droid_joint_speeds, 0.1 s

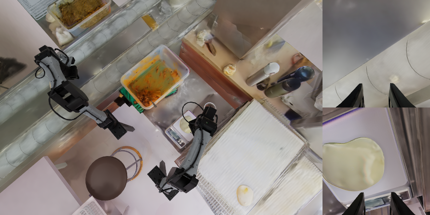R joints 18 114 103 -80 0 38, 355 -133 131, -2 0 -100, -33 -94 1, 27. L joints 84 106 94 -78 0 29, 36 594 140, 0 1 -100, 82 -58 -1, 28. Camera 183 -34 1027, 13 14 -98, 74 -68 0

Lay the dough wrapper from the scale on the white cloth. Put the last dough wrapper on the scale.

[0.00, 0.00, 0.00, 0.00, 0.00, 0.00, 0.71, 0.27, 0.38, 0.43, -0.04, -0.01, 0.09, 0.71]
